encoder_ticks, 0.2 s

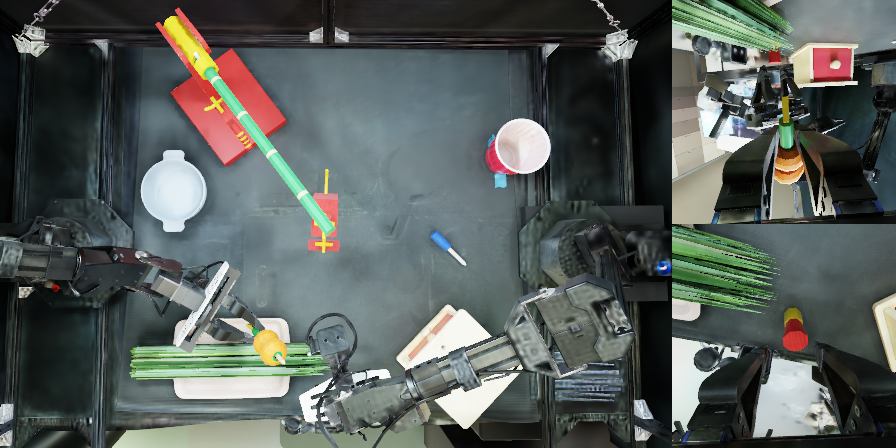R joints 26 31 -12 5 68 100, -244 -34 73, -9 0 -100, 27 -96 -2, 43. L joints -9 -10 65 -147 39 -19, -135 117 149, -48 -81 -34, 86 -51 0, 11. Camera -6 4 1005, 6 -2 -100, 0 -100 2
2344,2397,1914,2105,2825,3183,43,1944,1939,2789,378,2490,1834,11

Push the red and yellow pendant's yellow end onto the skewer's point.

2344,2414,1933,2111,2804,3179,42,1944,1939,2789,378,2490,1834,0
